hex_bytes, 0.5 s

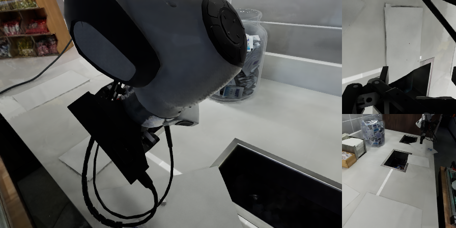R -155 290 343, -59 68 44, -55 -73 41, 88. Camera 411, -6 60 80, 99 10 0

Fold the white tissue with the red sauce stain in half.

done
